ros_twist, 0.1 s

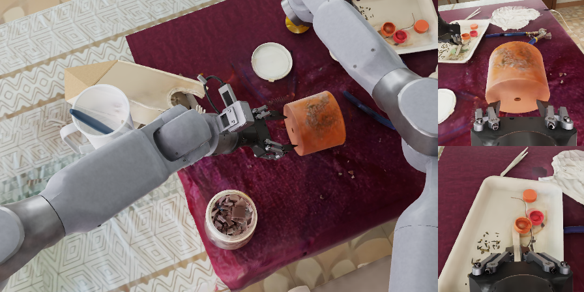R 620 -588 14, -2 -62 -78, -100 4 0, 10. L 450 -300 60, -3 -76 -65, -99 9 -6, 63. Camera 154 -20 1065, 30 -13 -94, -39 -92 0

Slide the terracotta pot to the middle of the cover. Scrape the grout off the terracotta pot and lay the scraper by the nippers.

right_twist: {linear: {x: 0.001, y: -0.002, z: 0.013}, angular: {x: 0.00, y: 0.00, z: 0.00}}
right_gripper: {position: 0.000}
left_twist: {linear: {x: -0.009, y: -0.057, z: -0.002}, angular: {x: -0.05, y: 0.01, z: 0.00}}
left_gripper: {position: 0.062}
